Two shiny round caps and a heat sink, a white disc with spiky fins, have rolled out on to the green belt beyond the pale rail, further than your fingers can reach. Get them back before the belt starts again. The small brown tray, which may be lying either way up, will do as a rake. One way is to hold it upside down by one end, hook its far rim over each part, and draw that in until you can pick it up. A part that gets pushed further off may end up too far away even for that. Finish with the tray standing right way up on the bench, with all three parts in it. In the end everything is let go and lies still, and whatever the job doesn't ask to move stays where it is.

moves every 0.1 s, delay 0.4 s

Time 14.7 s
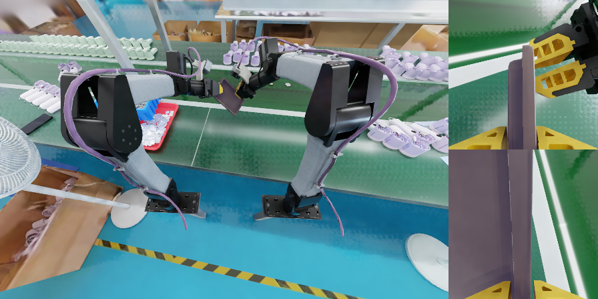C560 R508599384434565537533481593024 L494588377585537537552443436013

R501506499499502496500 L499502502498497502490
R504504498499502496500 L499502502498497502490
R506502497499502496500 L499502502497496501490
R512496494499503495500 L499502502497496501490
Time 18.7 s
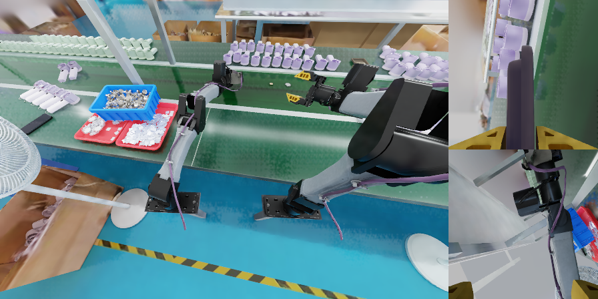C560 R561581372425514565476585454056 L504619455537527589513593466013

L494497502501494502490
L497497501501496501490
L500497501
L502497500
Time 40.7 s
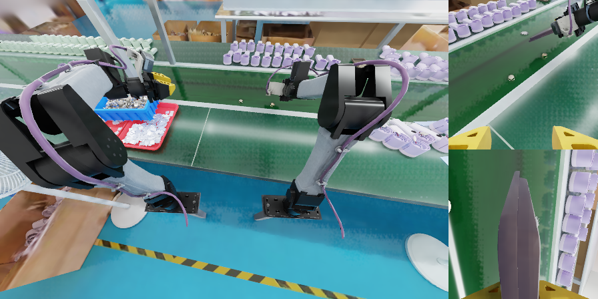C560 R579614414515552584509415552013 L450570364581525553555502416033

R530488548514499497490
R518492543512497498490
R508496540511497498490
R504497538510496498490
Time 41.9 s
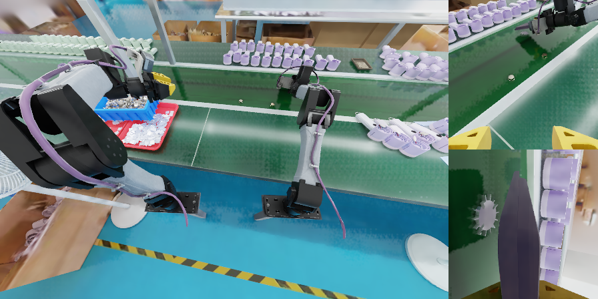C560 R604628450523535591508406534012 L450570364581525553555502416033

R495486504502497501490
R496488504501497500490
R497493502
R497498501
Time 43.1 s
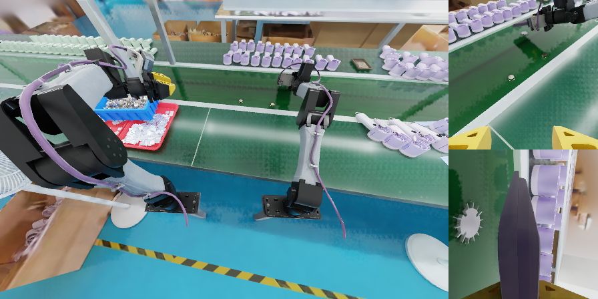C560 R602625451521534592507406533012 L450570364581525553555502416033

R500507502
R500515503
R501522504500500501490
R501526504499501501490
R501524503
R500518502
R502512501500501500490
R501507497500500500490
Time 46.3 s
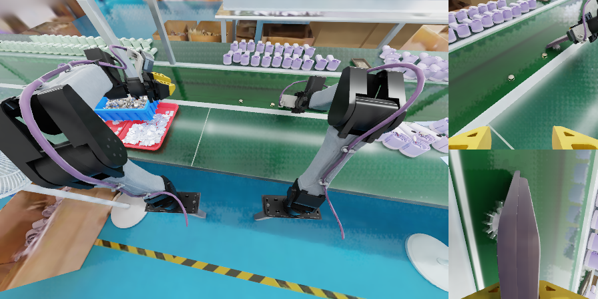C560 R591626398516562577512422561013 L450570364581525553555502416033

R480467482503512540490
R471489476499516555490
R466499473497518563490
R462501470494519568490
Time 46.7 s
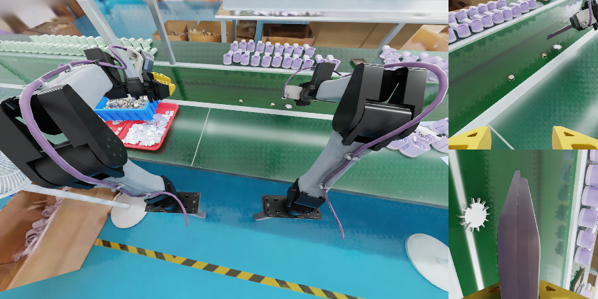C560 R590609398512560579522421557013 L450570364581525553555502416033

R460501467491520570490
R460501466487520571490
R460501466484520571490
R460508464480519571490
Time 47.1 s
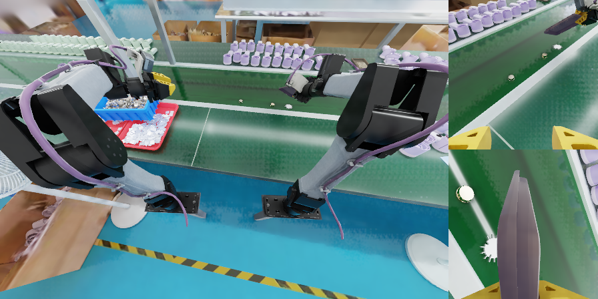C560 R580609392490563577568448551013 L450570364581525553555502416033

R461513464478518570490
R462513463475517568490
R464509465475515566490
R465504465473514564490
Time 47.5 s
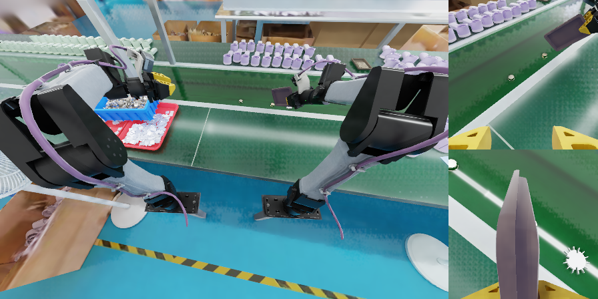C560 R570612385468561572592502539013 L450570364581525553555502416033

R466504462471512563490
R470507464472509556490
R475509467474506549490
R483514478481503535490
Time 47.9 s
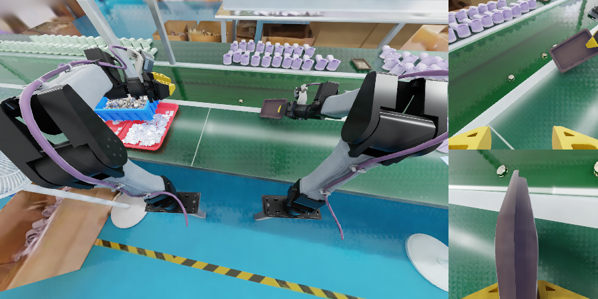C560 R559619373444553564575565512013 L450570364581525553555502416033

R489519485488502524490
R493516490494501514490
R496512492498500508490
R498505494500500505490
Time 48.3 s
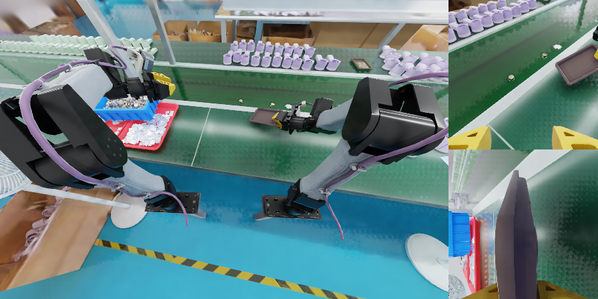C560 R551623364428539557537592484013 L450570364581525553555502416033

R498502494501499504490
R498501493500499504490
R498501491499499504490
R498502491499499503490
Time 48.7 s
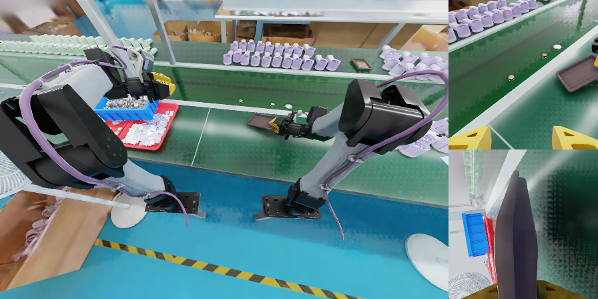C560 R550628364425535557528594479013 L450570364581525553555502416033

R498502491499500503490
R498502492499500503490
R498501495
hold
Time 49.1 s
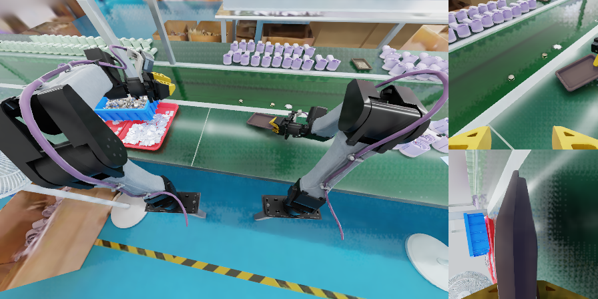C560 R550628364425534557528594480013 L450570364581525553555502416033

hold
hold
hold
hold
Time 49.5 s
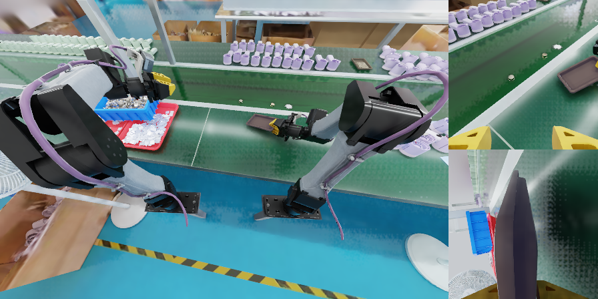C560 R550628362424533556525594479013 L450570364581525553555502416033

R500503499
R500504500
R500509500
R500512500
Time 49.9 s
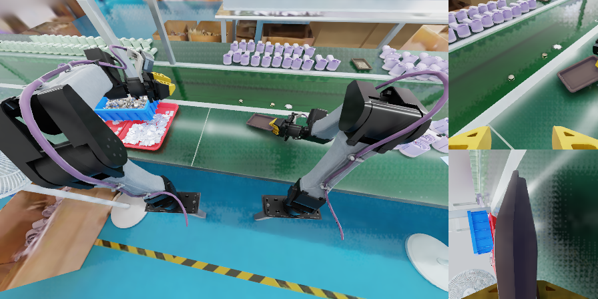C560 R550628362424532556525595479013 L450570364581525553555502416033

R500514500497500496505
R501513500495500493500
R503513500491500486514
R505515500486501480509
R508514500483501475511
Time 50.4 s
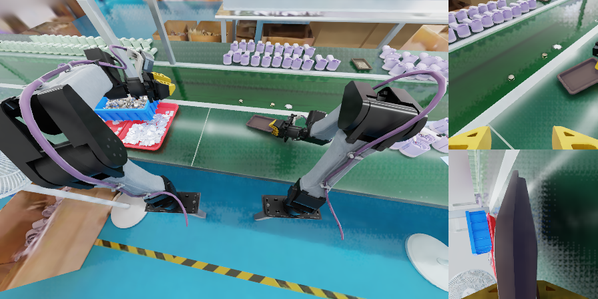C560 R550631361424533556525594478013 L450570364581525553555502416033

R509511496482500472505
R513509491484500476505
R517508485486500480500
R520505481489499485500
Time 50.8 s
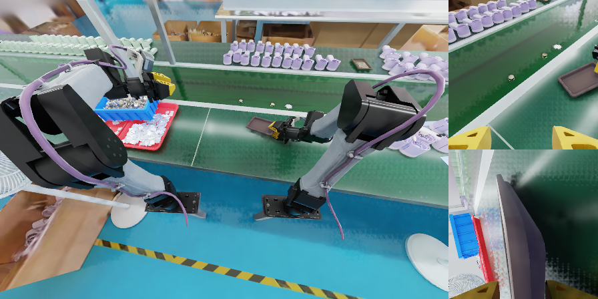C560 R551636361430549552537587468025 L450570364581525553555502416033

R522498482493499488500
R521486484494500490506
R517474487495499491506
R510460492496498492512
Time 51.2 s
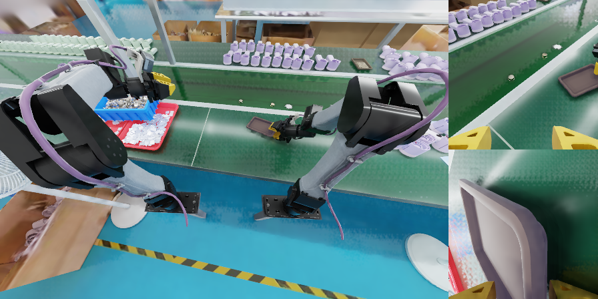C560 R553638359437562546549578461028 L450570364581525553555502416033

R507451494496498492509
R507463499496498490505
R507478503495497489500
R510489516495495484500
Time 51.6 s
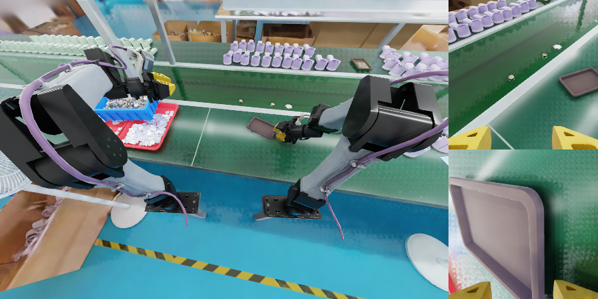C560 R558633356440567545552575458038 L450570364581525553555502416033

R514492528496493478500
R516493544497490471500
R519495552497488466500
R519500555497488462500
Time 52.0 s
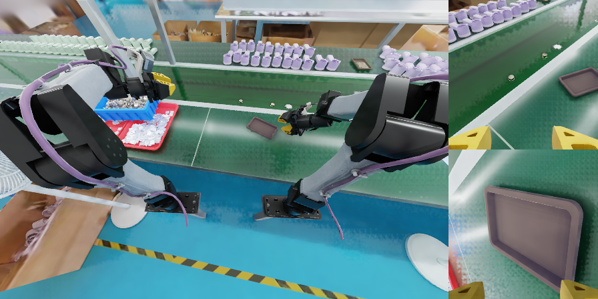C560 R561623360445570545557571459042 L450570364581525553555502416033

R520504555497488460500
R517513553496488458507
R516518554496488457507
R514524548496489459507
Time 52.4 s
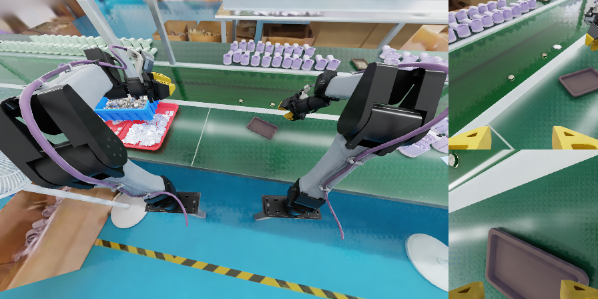C560 R566620383462581544580552472042 L450570364581525553555502416033

R514526541496491463500
R514524527495494470500
R514521518494497477500
R512514507494499483500
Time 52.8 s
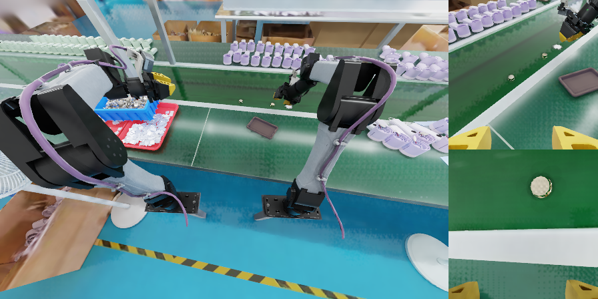C560 R567626403486589544596523485051 L450570364581525553555502416033

R510509502495499487500
R507504497495499490500
R505501497496499492500
R504500497496500492500
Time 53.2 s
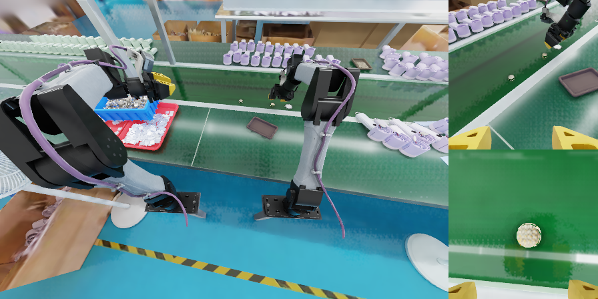C560 R569633411498591542599508488051 L450570364581525553555502416033

R504500497496500492500
R504500497496500493500
R503500497496500493500
R502501496497500494500
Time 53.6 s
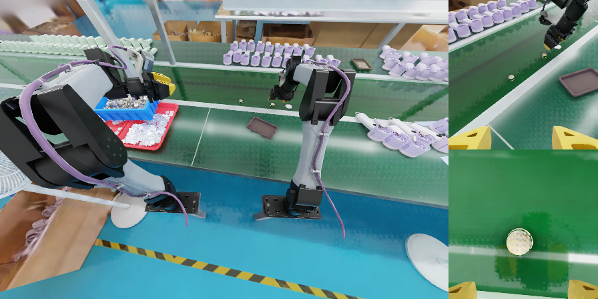C560 R570634411499591542599506489051 L450570364581525553555502416033

R502502496497500495500
R502502497498500497500
R503501498
hold
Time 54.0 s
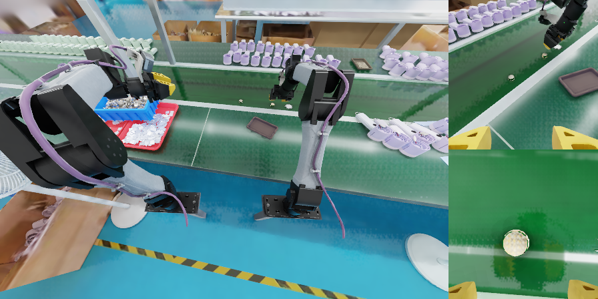C560 R570633411502591540599502489051 L450570364581525553555502416033

hold
hold
hold
R499502504
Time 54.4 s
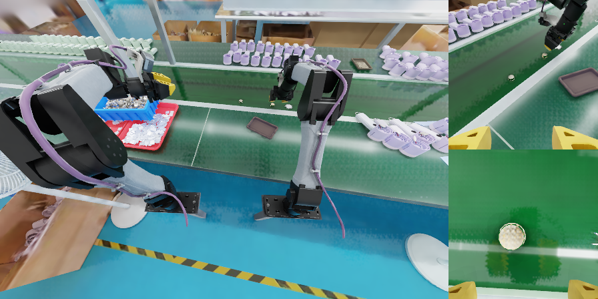C560 R571634410505592538599499489051 L450570364581525553555502416033

R498506506
R496514512
R495521515500499501500
R494524516
R492524514500498501500
R493518510500499501500
R494513508500499501500
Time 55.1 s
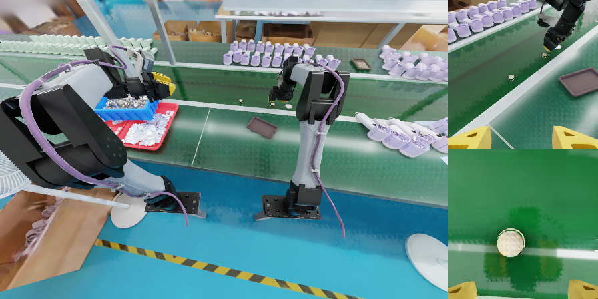C560 R571638412505592538599499489051 L450570364581525553555502416033

R495509506
R496508504
R496507503500499501500
R496507503
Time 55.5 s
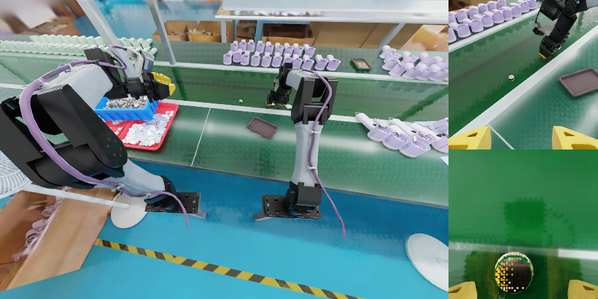C560 R570646415505593536600499490051 L450570364581525553555502416033

R496506503
R496506501
R496506501
R496506501
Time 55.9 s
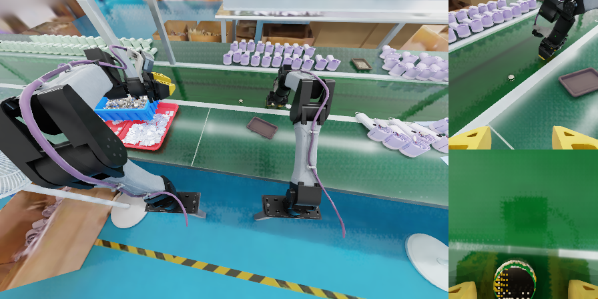C560 R570647416505593536600499490051 L450570364581525553555502416033

R496506501
R496506501
R496506501
R497506501
R497506501
R498506501
R498505500
R498505499
R498505498
R499505498
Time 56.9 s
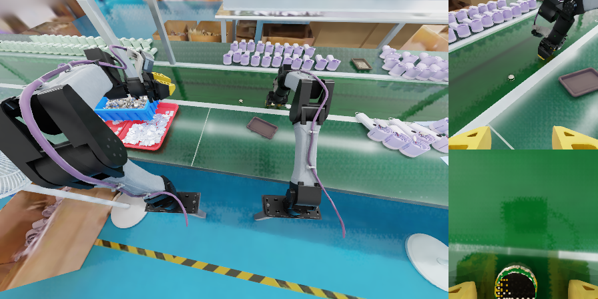C560 R569647416505593537600499491051 L450570364581525553555502416033

R499505498
R499505498
R499505497498500500460
R499505498498500500460
R499506496498500500475
R500506494497501500485
R501505494497501500485
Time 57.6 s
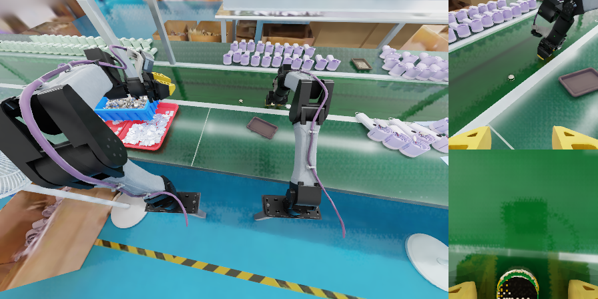C560 R569647417505592538600499491028 L450570364581525553555502416033

R500506494497500500485
R500505494
R501505494
R500497492
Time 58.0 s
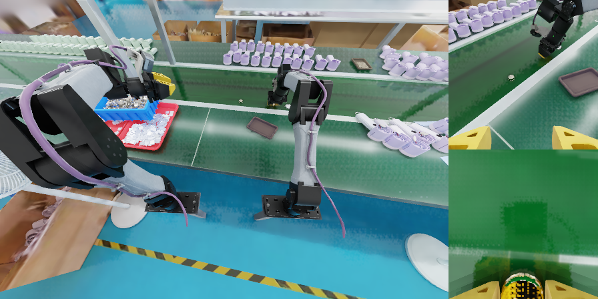C560 R569647417505592538600499491023 L450570364581525553555502416033

R500489491
R500476488
R500463485
R498448481
R497434476498498500490
R492425473501493500490
R489419473506489499490
R480428467508481499490
R472440465509474499490
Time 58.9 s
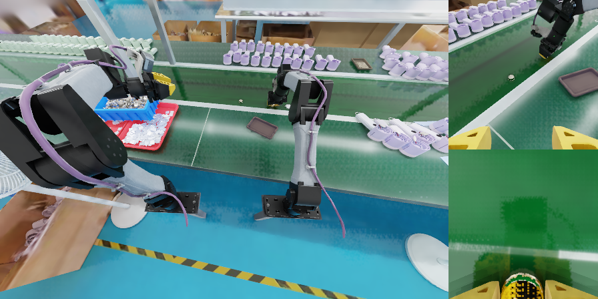C560 R568644413504594533600498492023 L450570364581525553555502416033

R463451464513465499490
R458456466516459499490
R453460464518455499490
R451461466521452500490
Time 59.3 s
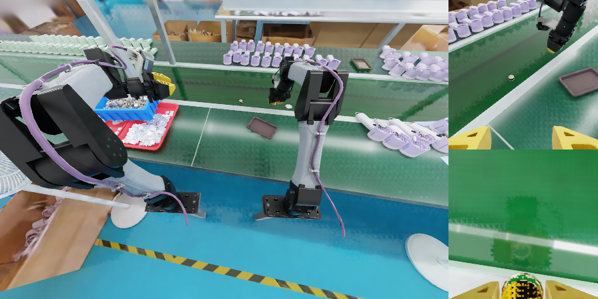C560 R562633400499595531599498511023 L450570364581525553555502416033

R452469468520455501490
R455478470517459502490
R465484478514469502490
R472488483510477502490
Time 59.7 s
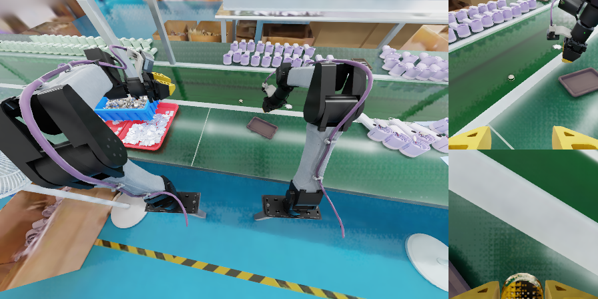C560 R550633386487594531589497546023 L450570364581525553555502416033

R482484491509486503490
R488479497508492503490
R493476501508496504490
R495474502508498504490
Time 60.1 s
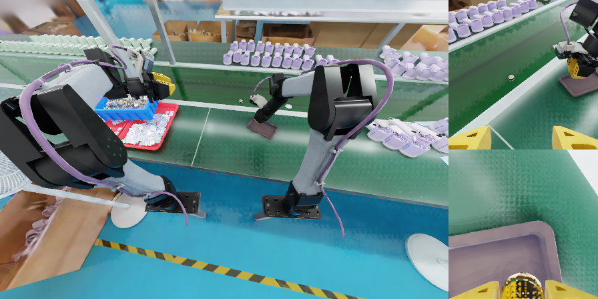C560 R538638374475593528567496574023 L450570364581525553555502416033

R496474502507499504490
R497474501507499503490
R497473501507499503490
R497473501507499503490
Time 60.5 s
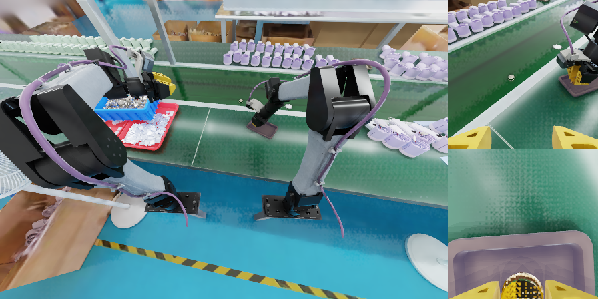C560 R536639373473592527563495578023 L450570364581525553555502416033

R497474502506499503490
R498478503506500502490
R499487502504500502490
R501495501
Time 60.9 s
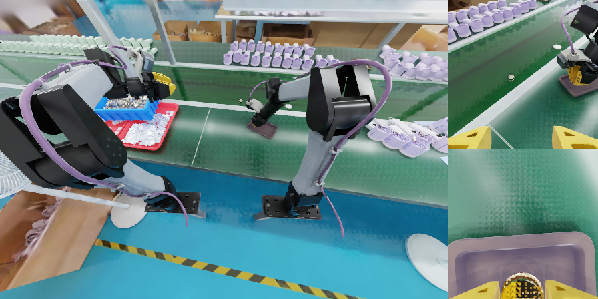C560 R536638372473592528562495578023 L450570364581525553555502416033

hold
hold
hold
hold
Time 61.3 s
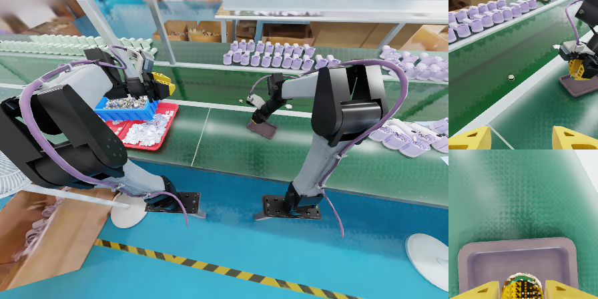C560 R535632374470589533562492578023 L450570364581525553555502416033

hold
R501505500498500499490
R501509500
R501518500495500499490
R502527500493500499490
R502532500492500499490
R502531501492501499490
R502521503495501499490
R502514506497501499490
R501509507
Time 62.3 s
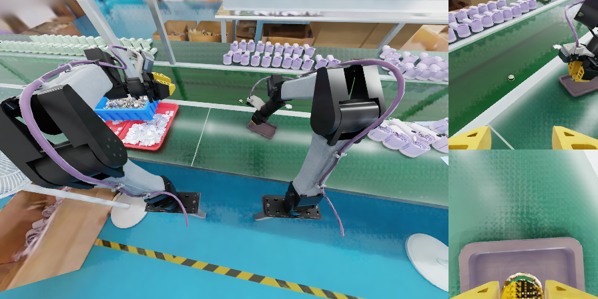C560 R535638372470591528562496579023 L450570364581525553555502416033

R501507507
R501506507499501499514
R501505507499501499512
R501505507499501500510
